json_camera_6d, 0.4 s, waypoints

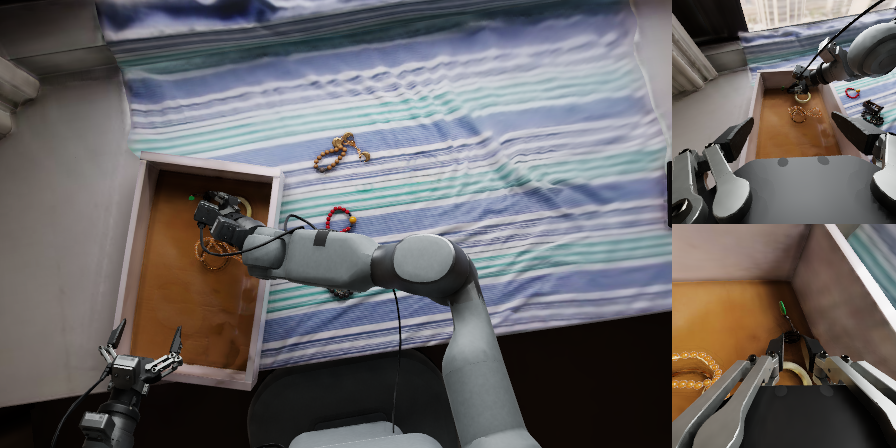R -293 -60 1302, -51 -41 76, 43 -88 -19, 25. L -346 185 1074, 11 -75 66, 99 12 -2, 100. Camera 1328, 0 -8 -100
{"right": {"position": [-0.293, -0.060, 1.302], "rotation": [-0.744, -0.227, -0.628, 0.427, -0.885, -0.187], "gripper": 0.025}, "left": {"position": [-0.346, 0.185, 1.074], "rotation": [0.062, -0.653, -0.755, 0.992, 0.123, -0.025], "gripper": 0.100}}

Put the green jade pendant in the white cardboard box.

{"right": {"position": [-0.291, -0.061, 1.316], "rotation": [-0.741, -0.242, -0.626, 0.440, -0.880, -0.180], "gripper": 0.041}, "left": {"position": [-0.346, 0.185, 1.074], "rotation": [0.062, -0.653, -0.755, 0.992, 0.123, -0.025], "gripper": 0.100}}
